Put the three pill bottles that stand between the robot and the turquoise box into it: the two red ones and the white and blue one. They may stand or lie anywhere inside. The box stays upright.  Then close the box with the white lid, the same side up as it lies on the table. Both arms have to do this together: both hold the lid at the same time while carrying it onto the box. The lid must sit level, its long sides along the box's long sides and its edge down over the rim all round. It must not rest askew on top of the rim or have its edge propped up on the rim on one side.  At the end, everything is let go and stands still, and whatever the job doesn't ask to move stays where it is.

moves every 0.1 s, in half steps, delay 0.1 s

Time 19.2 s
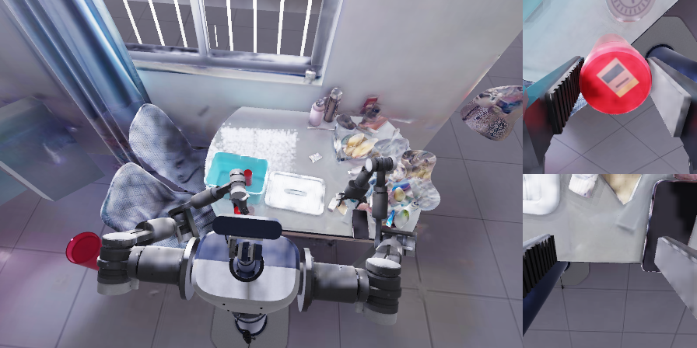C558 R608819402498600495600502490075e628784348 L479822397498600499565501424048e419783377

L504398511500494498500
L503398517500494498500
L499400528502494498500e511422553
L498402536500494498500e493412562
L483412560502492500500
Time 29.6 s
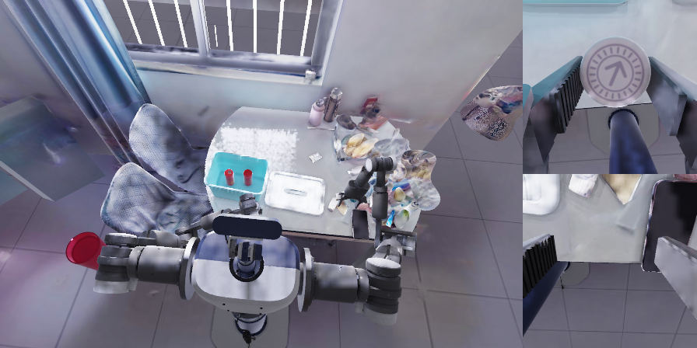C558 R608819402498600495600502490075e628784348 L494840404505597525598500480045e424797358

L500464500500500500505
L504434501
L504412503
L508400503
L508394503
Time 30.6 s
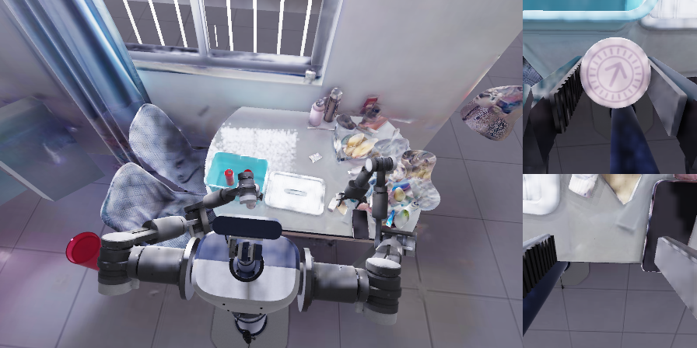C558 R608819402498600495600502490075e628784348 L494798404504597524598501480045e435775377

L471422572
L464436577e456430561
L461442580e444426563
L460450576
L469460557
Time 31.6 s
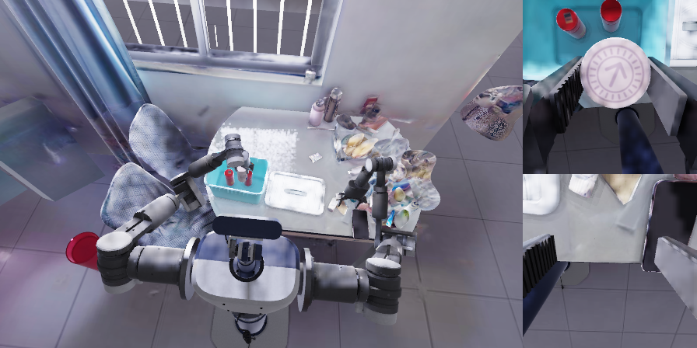C558 R608819402498600495600502490075e628784348 L484776426505597525598500480045e423753395

L500524510498498498500e492514497
L502586533497496495500e472550487
L494660554494496497500e450590471
L475714559e437614454
L455732547499498504500e431616443
L444708527501502508500e437598442
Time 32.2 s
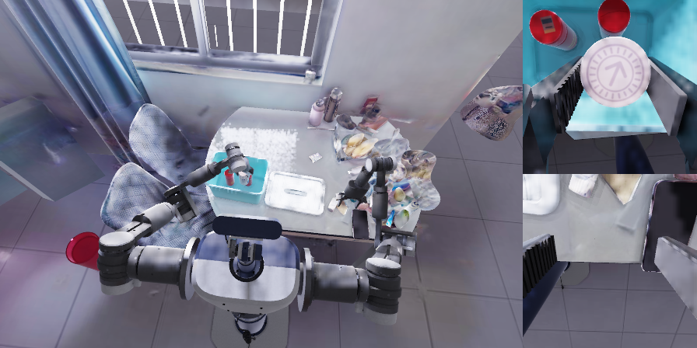C558 R608819402498600495600502490075e628784348 L483810439508596525598496482045e415769389

L454640506499502508500e459560458
L476560496e483524483
L492514499
hold
hold
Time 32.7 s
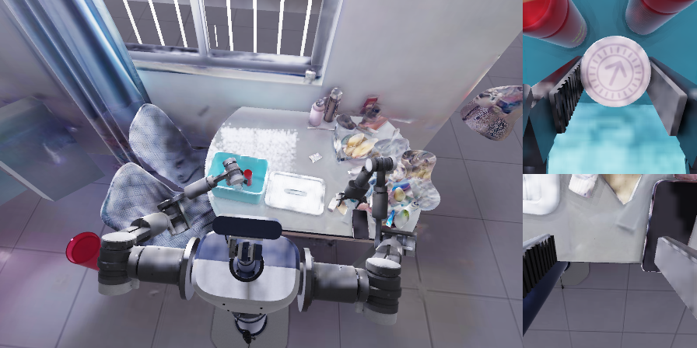C558 R608819402498600495600502490075e628784348 L476834441505597525598500481045e406781382

hold
L500508500
L500516500
L498518498
L498520498
L498512500500500500519e506512489
L498504500500500500519e506508491
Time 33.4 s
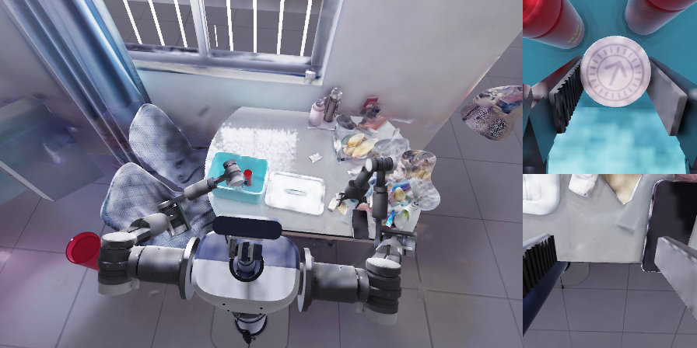C558 R608819402498600495600502490075e628784348 L476837442505597525598500481047e406782381

L503502496500500500515
hold
hold
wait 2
L501482496
L499464492
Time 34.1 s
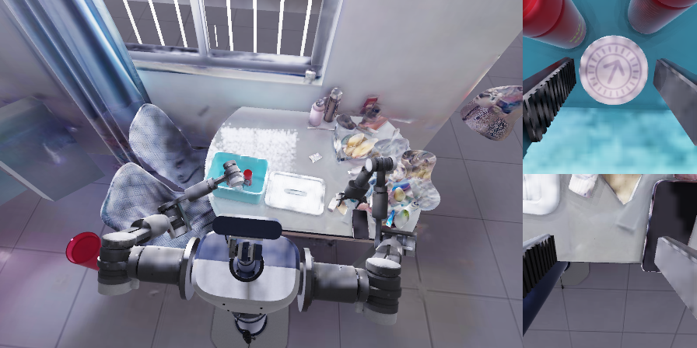C558 R608819402498600495600502490075e628784348 L475838441504597525598501481062e407783380

L499438486500504498495
L499418482500508498495
L499406482502518498495
L498402479503524496492
L518406481503524496493
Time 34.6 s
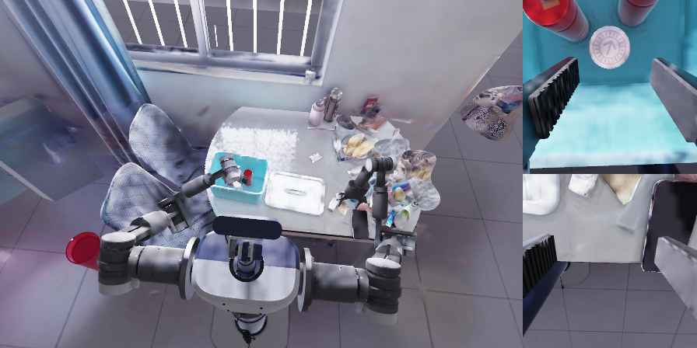C558 R608819402498600495600502490075e628784348 L475819435507597524596500471056e408778384

L538414480503526496495
L564426481503528496500
L580438484503526496500
L584442483503524496500
L585444481502524498500
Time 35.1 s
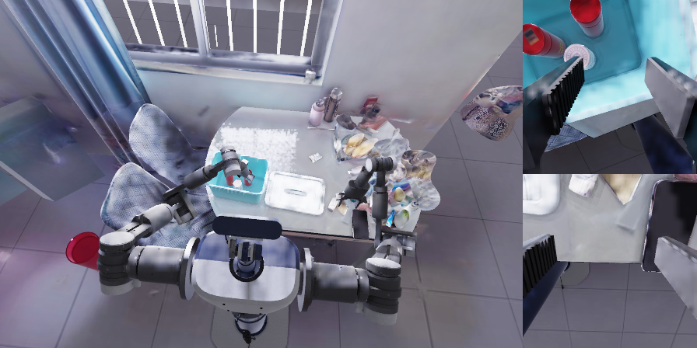C558 R608819402498600495600502490075e628784348 L488800430516596523586498449050e415768390

L585444481502526498500
L585442481503526496500e538432523
L570452484502520498500e526434523
L550460493504514501500
L527478497502508500500
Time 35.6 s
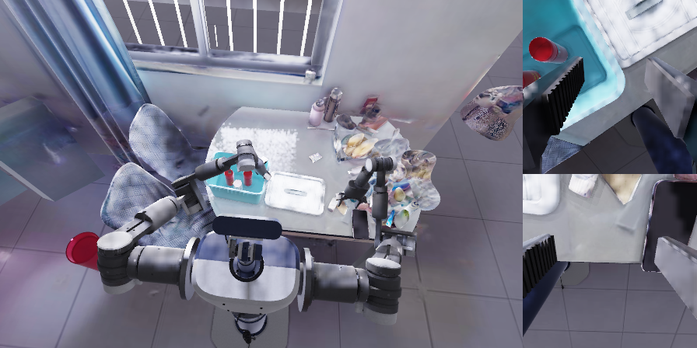C558 R608819402498600495600502490075e628784348 L509787425522596520573497432050e426754394

L508492499
hold
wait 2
L502504500e498502500
L511514498498508500500e498504498
L519528493498518502500e501508496
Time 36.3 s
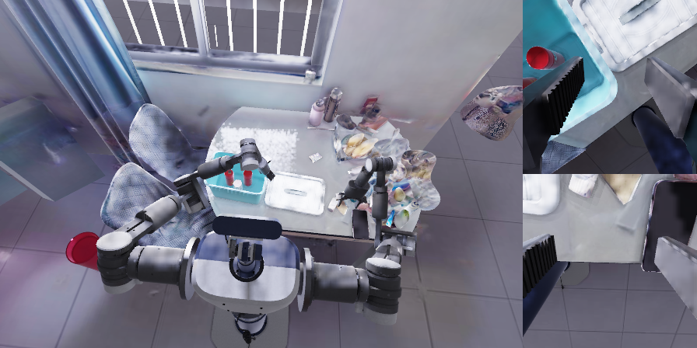C558 R608819402498600495600502490075e628784348 L512785425523595519570498429050e428752394

L528544493498522502500e503510494
L536558490496528501500e503512494
L539568487496532501500e505514493
L541574485496536499500e506516491
L542582483496538499500e508516491
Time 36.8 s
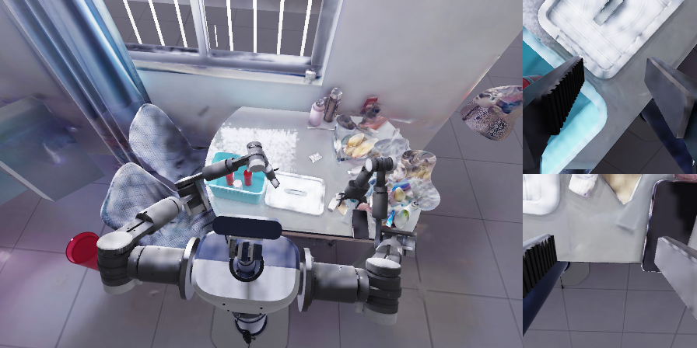C558 R608819402498600495600502490075e628784348 L521799423527596510548496412050e429754393

L541586485498538498500e508516489
L539588485499538496500e508516489
L535590486499536496500e508516489
L530588489501534496500e510514490
L526584490503532494500e508516489
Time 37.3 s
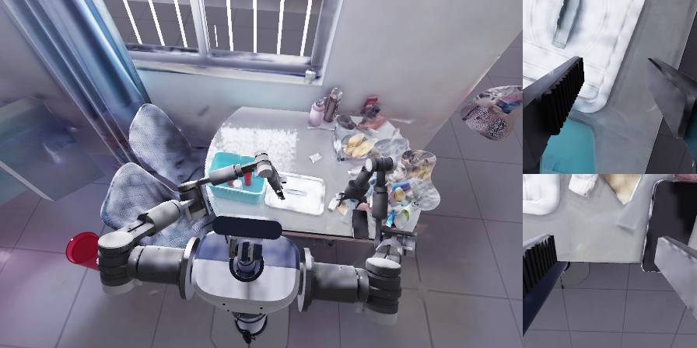C558 R608819402498600495600502490075e628784348 L533822419533595499512495401050e431758390

L521578494505528495500e506516489
L515572495505524495500e508512491
L511560496503520494500e506510491
L506550499503516496500e507508493
L504538499502512498500e507506495
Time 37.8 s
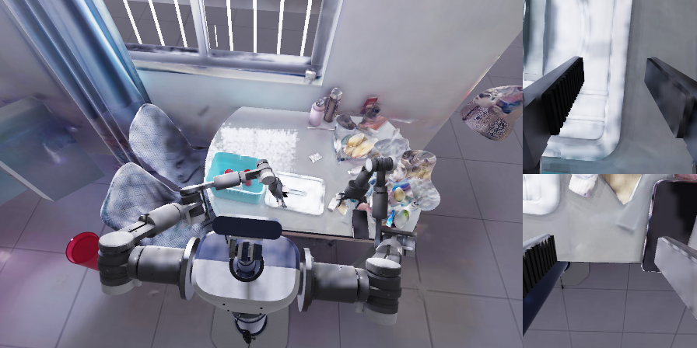C558 R608819402498600495600502490075e628784348 L538840418537593494487499401050e433762388

L502520498502506500500e505504497
L500508498e500502498
hold
hold
hold
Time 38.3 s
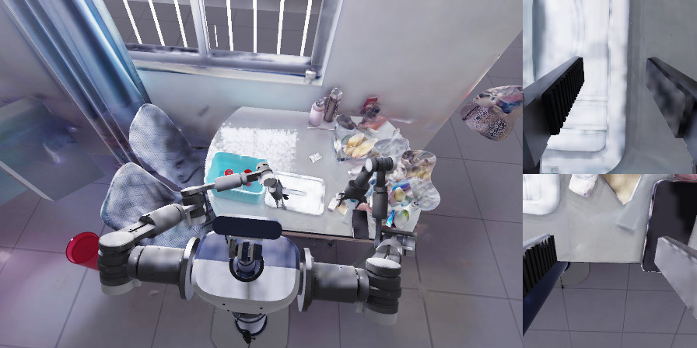C558 R608819402498600495600502490075e628784348 L539844418537593494482501402050e434762387

hold
R498504510e500500502
R490514533504500503500e497496506
R479526559509502506500e494496509
R469536580511502506500e492492513
R463544593511502508500e489490518
R463548601513504508500e486488520
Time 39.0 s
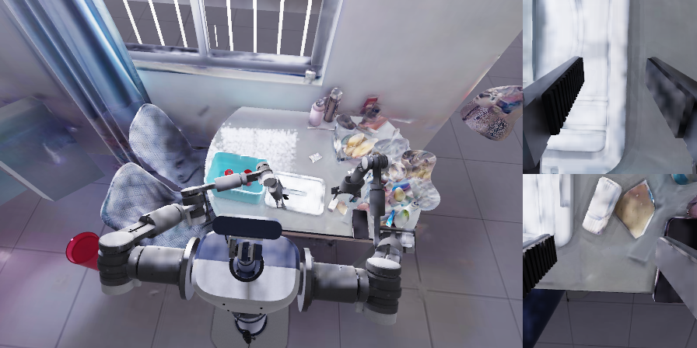C558 R604826417494600502599506490075e627783349 L539844418537593494482500402050e434762387

R463552601515506507500e486488520
R466552596513506504500e487488518
R473550582511506504500e489486518
R479542569512506502500e491488515
R489532551508506501500e492492511
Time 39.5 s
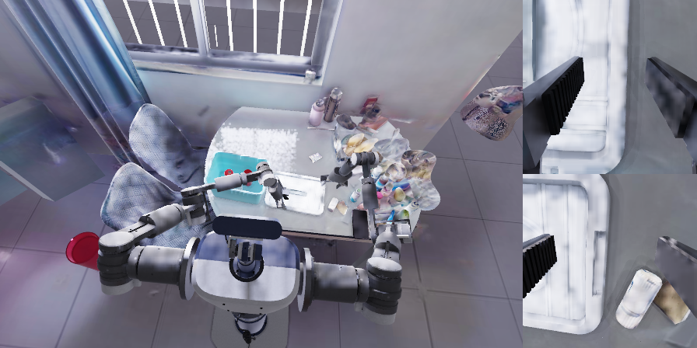C558 R595840443489598517598513485075e624780354 L539844418537593494482501402050e434762387

R493518529e494494509
R496506509e497498504
hold
hold
hold
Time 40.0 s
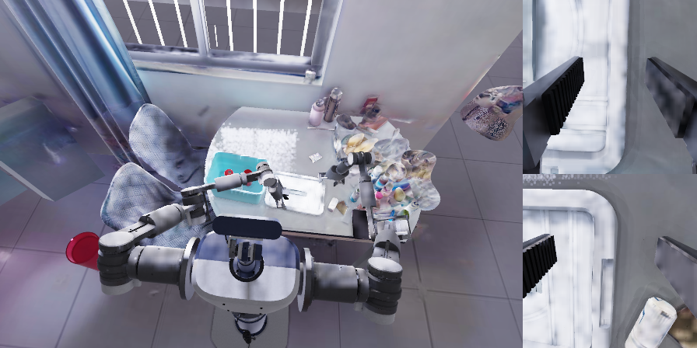C558 R594843448489598519598514483075e622779356 L539844418537593494482501402050e434763387

hold
R498508502502500500493 L496506501
R494516501502500500493 L494512501
R492518499500500500486 L492514499e502532480
R492522497500500500486 L492516499e503538474
R492522499500500500486 L501516492
R494522499498500500495 L499516496
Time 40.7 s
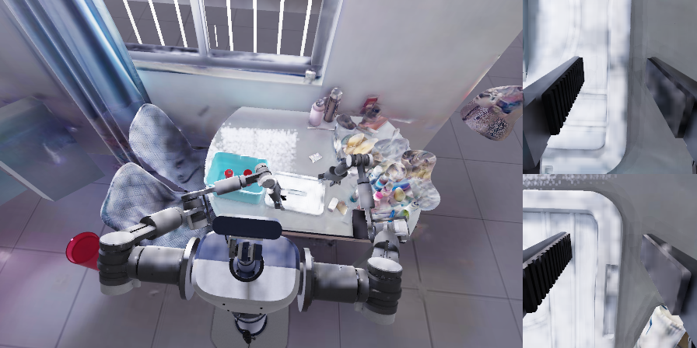C558 R593846449489597521598515484054e622780355 L537848418537593494482501402050e434767384

R496520499 L496516497e503522482
R496520497 L498516500e506524479
R498516498 L503512492
R500512498 L503510496
R500508500 L500508500
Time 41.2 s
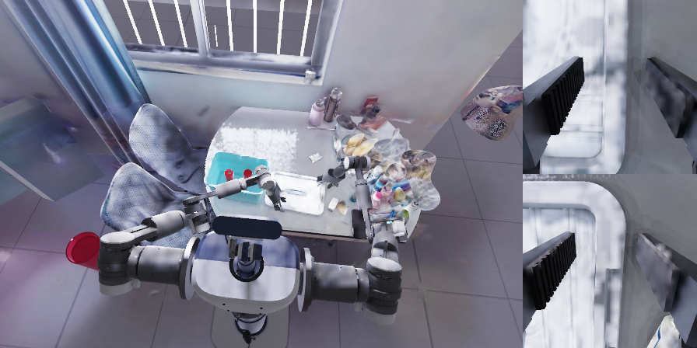C558 R592851449489597520597515483050e620781355 L536851417537593494482501402050e435771381

R498506500 L500504500
R500502500500500500493 L500502500500500500493
R500500500500500500493 L500500500500500500493e501508492
R500500500500500500486 L500500500500500500486e501508492
R500500500500500500486 L503502496498500498486
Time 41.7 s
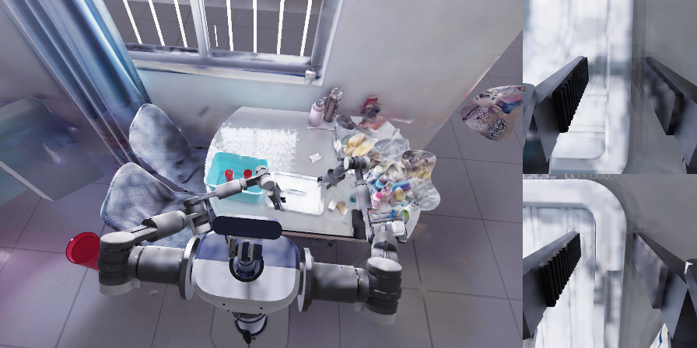C558 R592852449489597520597515483041e620782355 L537852418537593495482501402042e435771380

R500500500500500500486 L500500498500500500486
R500500500500500500486 L498500500500500500486
R498500500500500500486 L500502498500500500486
R500502500500500500486 L498502500500498500486
R500500500500500500493 L498502498498498500486
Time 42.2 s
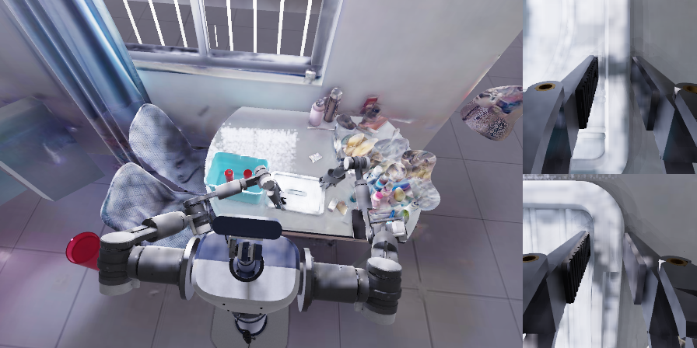C558 R592852449489597520598514484027e620782355 L537851417538592494481502402024e435772380

R500500500500500500493 L498502498500500502488
R500500500500500500493 L496504497500500502493
L498500500498500500493
R503484494 L503484494500500500493
R506468489 L505468493
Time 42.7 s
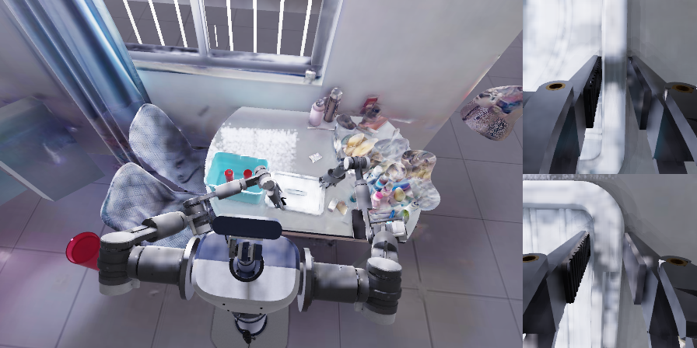C558 R592852449489597520598514483027e621781355 L537851417537592494481501402021e435772380

R513446486 L512448488
R517430485 L517432485
R519424485 L517422485
R519422485 L517420487
R514418490 L514416490
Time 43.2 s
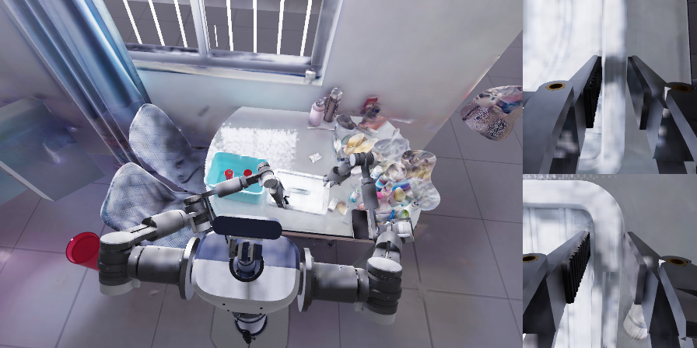C558 R595837443489598519597514482028e626779355 L539836412537593493480500402021e436768382

R511412494 L509410496
R506404499 L506404501
R503400505 L503400505
R490402508 L490400508
R478402508 L480402511
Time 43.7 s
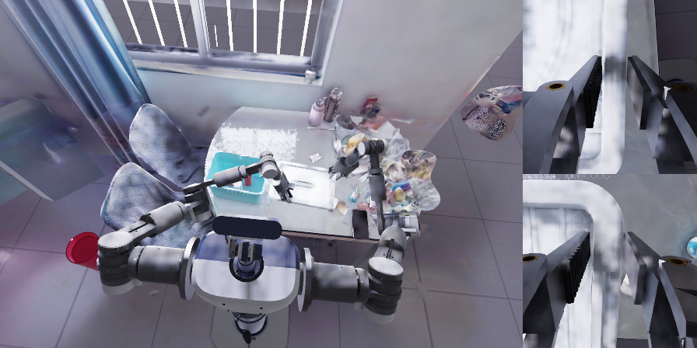C558 R596813442489598518597514482028e628770361 L540812410537593493480500402021e436757389

R451416513504498501490 L455420514
R430432516 L432436516
R418438514504498499490 L421446518502498498490
R416440515 L420448518504498499490
R416442515504498501490 L418450518e430486526
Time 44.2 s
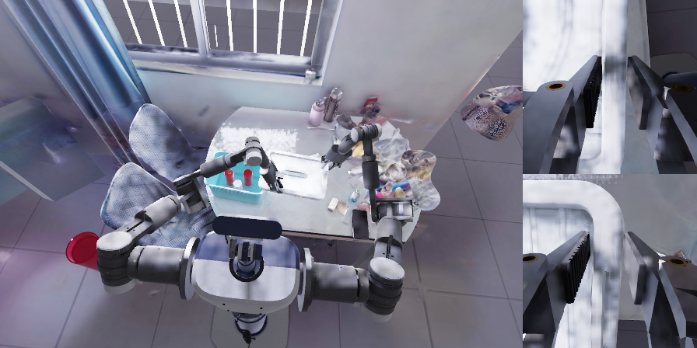C558 R581794444489597521597514482028e619760371 L525793412537593494480502402021e426752395

R416442515 L420450518502498498490e433482524
R429452510504498499490 L431458520
R442458508 L445466514502498500490
R469478504 L472480509
R489492502 L493494505
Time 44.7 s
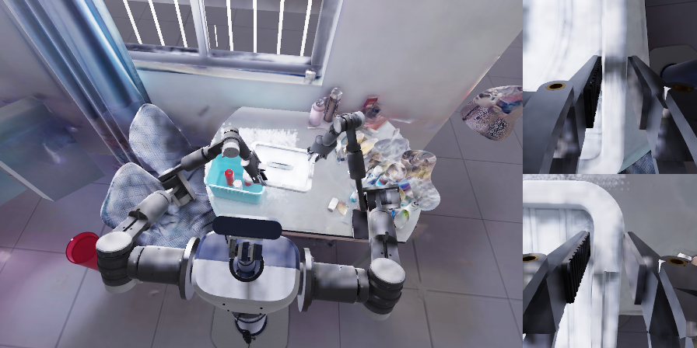C558 R565782447490597523597514483027e607753378 L509782415538593496480504402021e413749399

hold
hold
R487504502 L489504504
R477510504 L479510504
R473512503 L475514506502498498490
R482506501 L483510505
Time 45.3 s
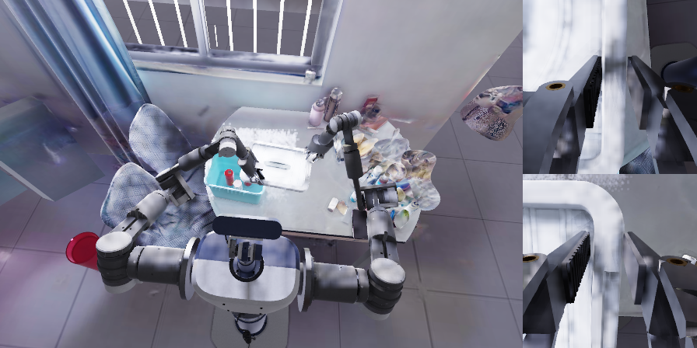C558 R561783448490597524598514483027e604753378 L505783416538593497480504402021e410750399

R482506501 L481510505
R477510502 L477510504
R473512501502500500490 L475512506
R473510503 L475514506
R473512503 L473514505
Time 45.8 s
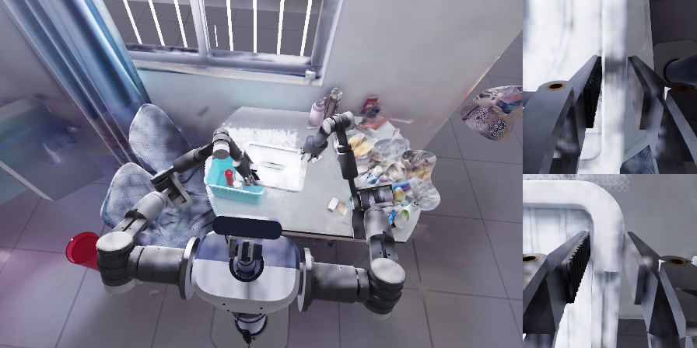C558 R556785449490597524598514483027e601753378 L500786417538592497480505402021e404753399

R475512504 L473512505
R473510501 L475512506
R473510501 L475514506
R475510504 L475514506502500500490
R475512504 L473512505
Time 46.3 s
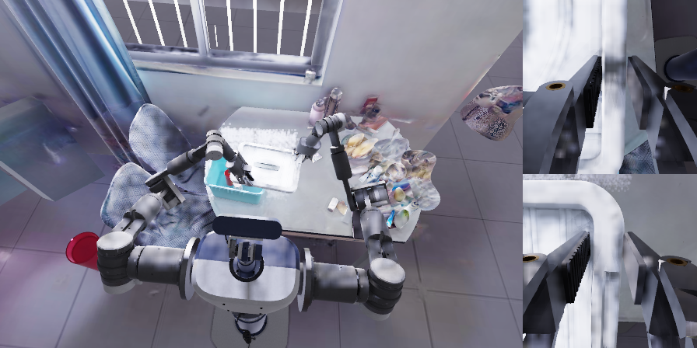C558 R549788450490596525598514483027e596754378 L493789418538592498480506402021e398756398

R473512501502500500490 L473514503
R473510501 L475514506
R473512501 L475512506
R473510503 L473512505
R473510503 L473514505
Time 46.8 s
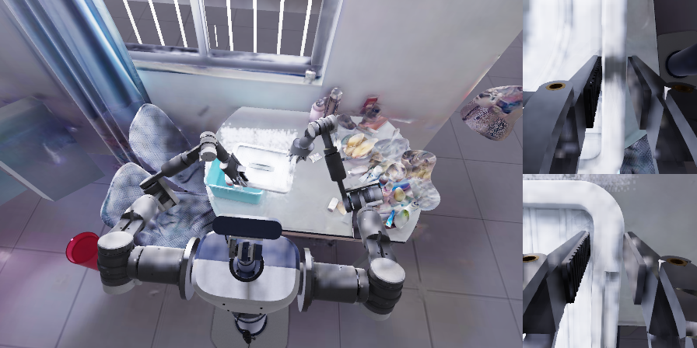C558 R543791450490596525597514482027e592756378 L487792419538592498479506402021e392759396

R473510503 L475514506
R473510501502498498490 L475514504502498500490
R473512501 L473514503
R473512503 L473514503
R475510502 L473512505
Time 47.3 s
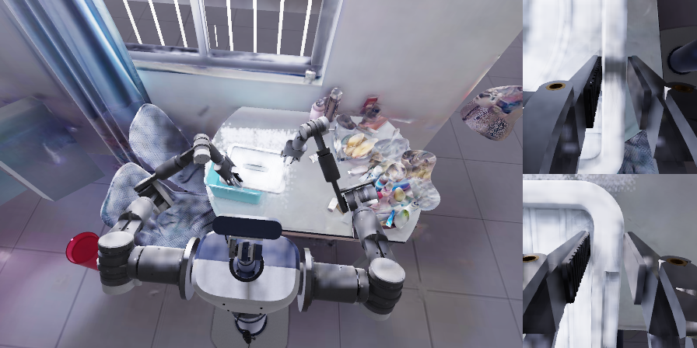C558 R536794451491596526598514483027e587756378 L480796420538592499480507402021e386762394

R473510501 L473512505
R473512503 L475514506
R473510503 L475514506
R473510501502500500490 L475512504e465498494
R473510501 L473512505502498498490e463496493
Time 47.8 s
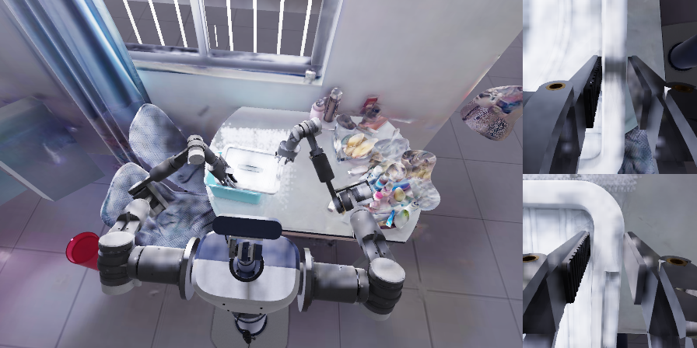C558 R530797452491596526598514483027e583756378 L474799421538592499480507402021e380764392

R475512502 L470514507
R475512502 L473514503
R477510502e495490503 L477510504
R484506501e501490504 L483508503
R487504502 L485506503
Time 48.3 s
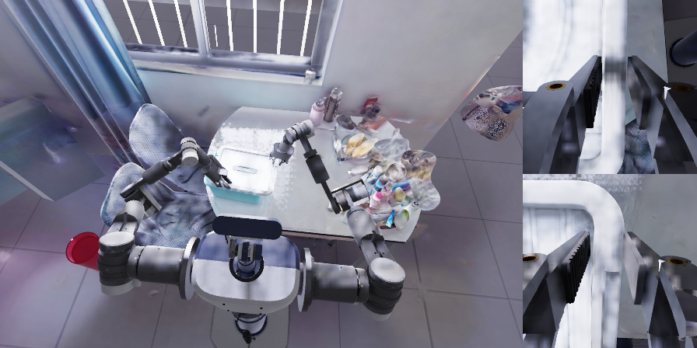C558 R523801453490596527597515483027e579756377 L467803421538592500480508402021e372764390

R485506503 L485506503e476488500
R485506503 L483508505
R486504501 L483508505
R486504499 L485506503
R488504500 L485504503e467466504
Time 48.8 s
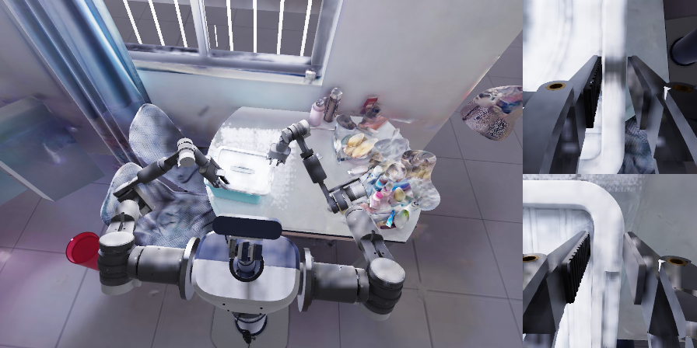C558 R520802453491596527598514483027e577755377 L464804422539592499480508402021e366762389

R490504500e506492503 L485504505e469468504
R489504502502500500490e507490505 L485504505
R495502503 L491502504
R496502501 L493502503502500500490
R496502501 L494502501e484480501
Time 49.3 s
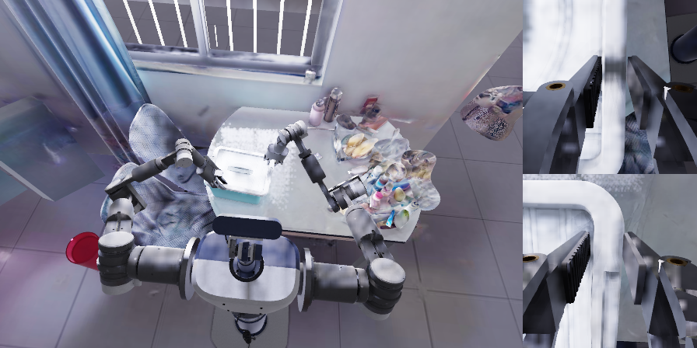C558 R518803454491596527597514483027e577754378 L462806422539592500480508402021e361756390

R494502501 L487502504e490490500
R494502501 L491502504e496502497
R494502499 L493502503e498504498
R494502499e507488505 L496502501
R494500501e507486505 L494502501
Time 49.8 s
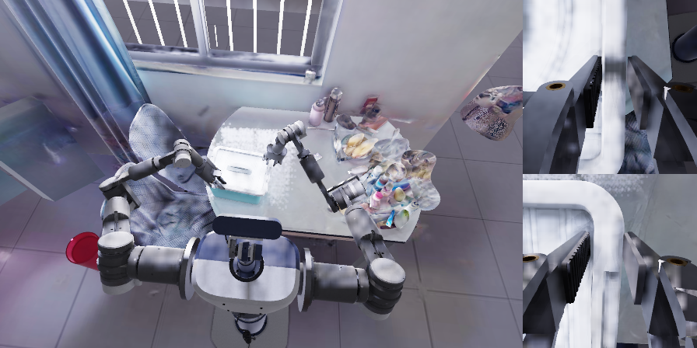C558 R516804454490596527597515483027e577754378 L460806422539592500479509403021e357752390

R499500504 L495500503
R496502501 L493500503e500506498
R496500499 L495502503e501508496
R496500499 L496502501e498504498
R496502501 L496502501
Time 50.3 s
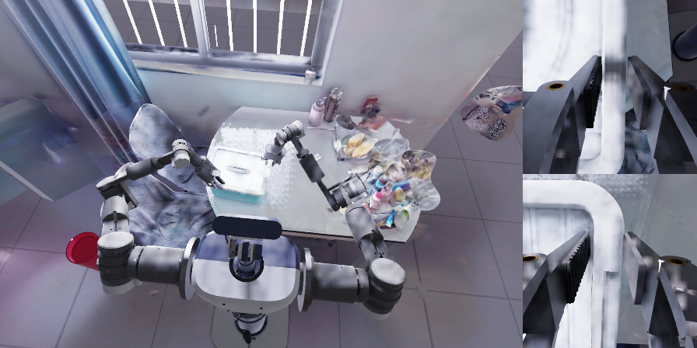C558 R515804454490596528597515483027e577752378 L459806423539592501479509403021e355751390

R494502501 L493502503
R494502501e505488505 L496500501
R496500501e507488505 L496502501
hold
hold
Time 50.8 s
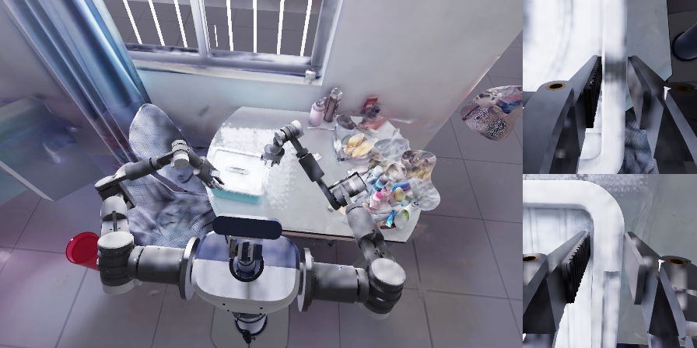C558 R514805454491596527597514483027e577750379 L458807423539592500480509403021e354750389

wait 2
R499504506 L499502506
R498508510 L498506510
R497508506 L499508508
R498508502 L502508502e516536493
R501508504 L501508504e520542491
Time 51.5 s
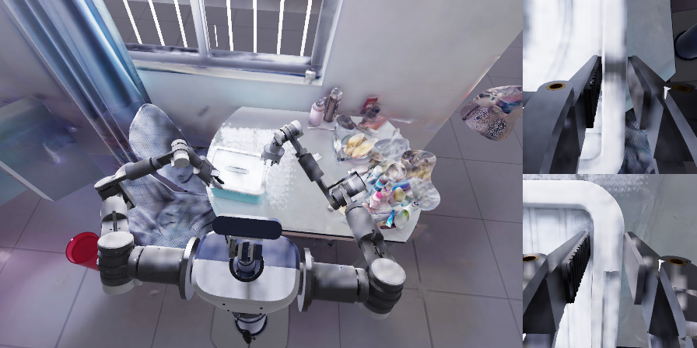C558 R514806455491596528597515483027e577750379 L458808424539592501479509403021e354750389

R501508506 L508508503
R501506506 L503508505
R501506506e507490505 L503508507
R501508504e509490504 L501508504e511520496
R504506503 L502508502e511524494
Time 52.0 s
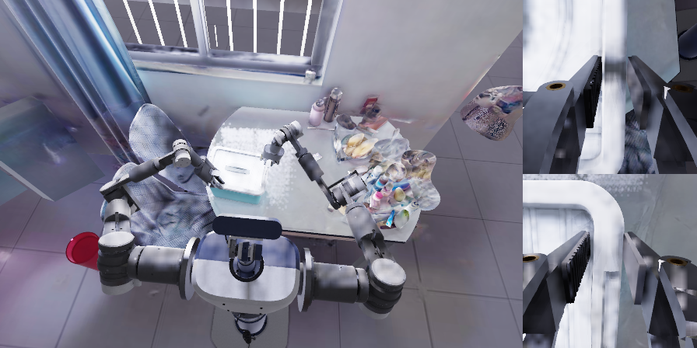C558 R514808457490596527597515483027e577750379 L458810426538592501479509403021e357756388

R502506498 L505508497
R500506498 L501506494
R499506494 L499504494
R497504491 L499502492
R499502496 L499502494
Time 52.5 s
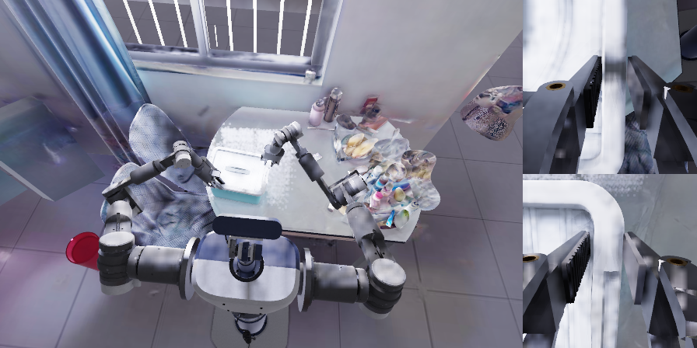C558 R514809457491596528597515483027e578750379 L458811425539592501480510403021e358760387

R499502496 L499502494e505514495
R499502494 L499502494e507514495
R499504494e508492503 L501502494498500500490
R501504496498500500490e505488505 L499500496496500501490
R504504501496500499490
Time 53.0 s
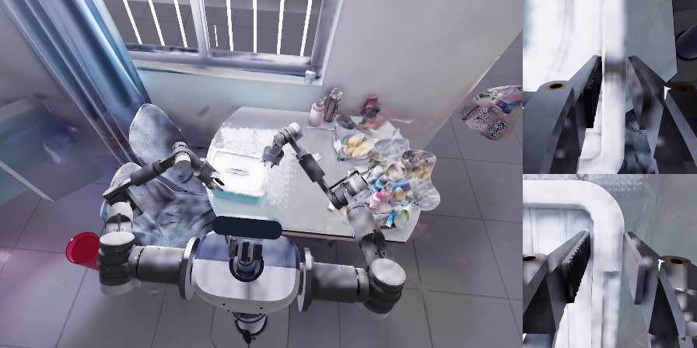C558 R514810455491596528597515483027e579750379 L458812424539592500480509402021e358761386

R500504502 L502500500496498499490
hold
R500502500498500500490
R500504500496500501490 L500500500498500502490
R498504500 L500500500496500501490
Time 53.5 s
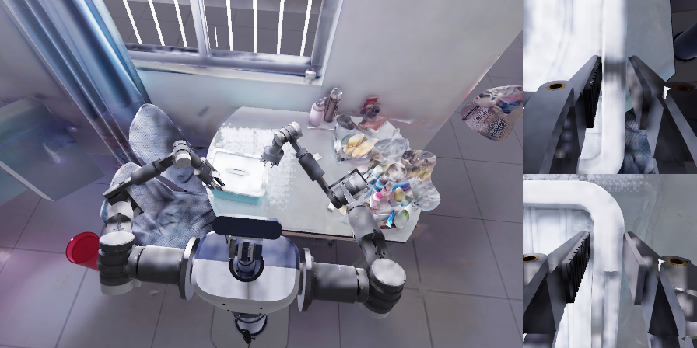C558 R514810455490596526597514483027e578748380 L458812424539592498480506402021e359761387

hold
R500502500498498500490
R500504500496498499490e499486504 L500500500498500502490
R500504502 L500500502496500501490
R502502502498500502490
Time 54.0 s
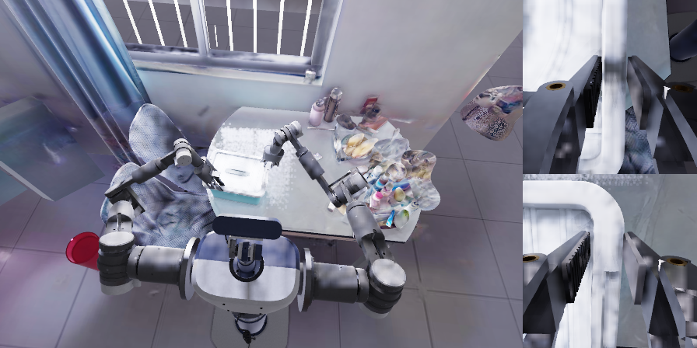C558 R514812455490597523597514483027e578747380 L458812424538592496480503402021e360760388

R500504500496500501490 L500500502498500502490
hold
hold
hold
hold
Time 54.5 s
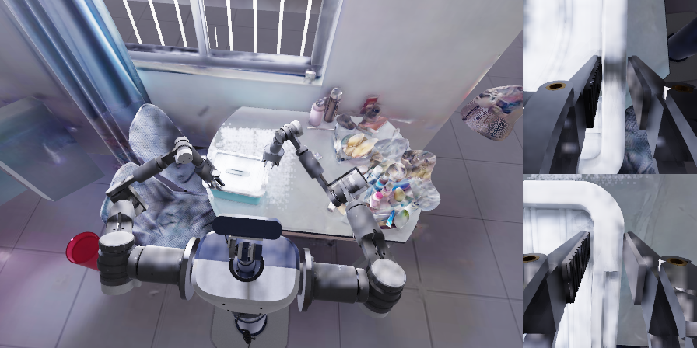C558 R514812455489597521597514482027e577746380 L458812424537593494480502402021e361760388

R498500500500500500524 L500500500500500500530
R498500500500500500524 L500500500500500500530
R500498500500500500519 L500500500500500500523
L500500498500500500506
hold
